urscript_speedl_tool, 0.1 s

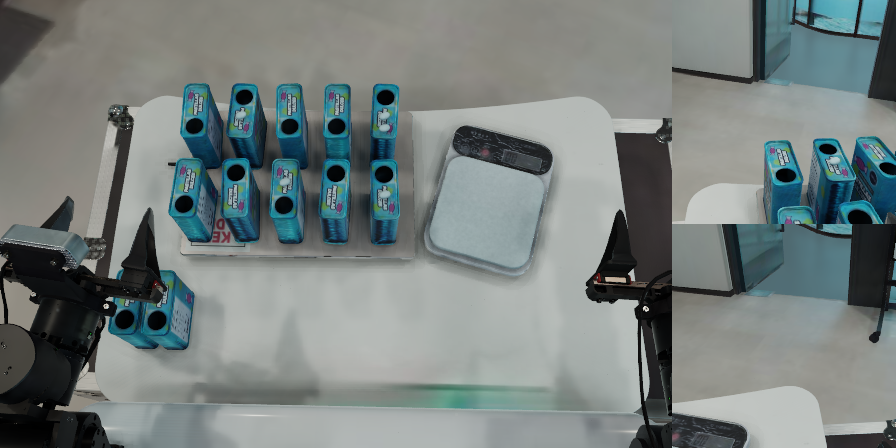R 315 650 242, 5 12 99, 100 7 -6, 88. L -266 632 254, 18 7 98, 98 -8 -18, 88. Camera 872, -4 93 36, 100 4 0

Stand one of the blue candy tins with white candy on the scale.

speedl(in_tool([-0.014, -0.082, 0.006, -0.01, -0.26, -0.01]), a=5) # right
rq_move(108) # right
speedl(in_tool([0.000, 0.000, 0.000, 0.00, 0.00, 0.00]), a=5) # left
rq_move(0) # left
